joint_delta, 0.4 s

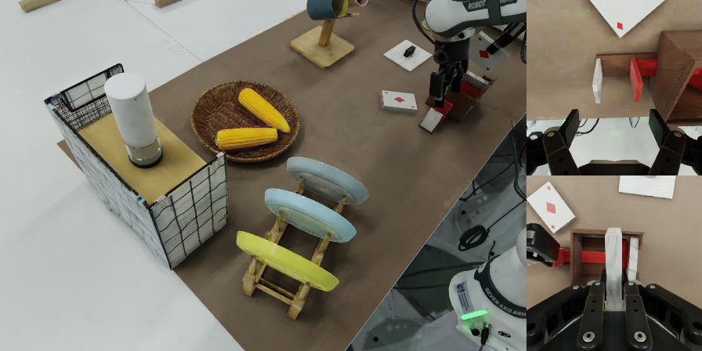R joints 14 -25 29 -140 2 127 38, 344 -65 194, 24 -3 -97, 4 -100 4, 18. L joints -33 2 -1 -122 -15 104 -24, 351 89 104, -41 -1 -91, -3 -100 2, 83. Camera 246 960 732, 35 -45 -82, -72 -69 7

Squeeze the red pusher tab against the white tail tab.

R506488488484528507508482 L497514498503505512484499
